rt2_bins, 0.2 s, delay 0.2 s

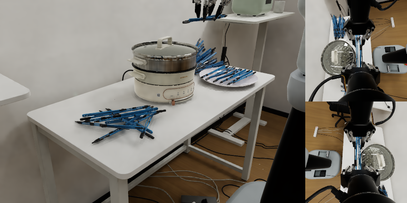R 421 -22 360, 16 31 -93, 99 -1 17, 27. L 421 56 363, 17 -29 -94, -98 0 -17, 23. Camera -132 948 483, 61 -69 -40, -75 -66 0

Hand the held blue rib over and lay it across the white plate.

0 128 128 125 128 128 128 255 128 128 125 128 128 127 147
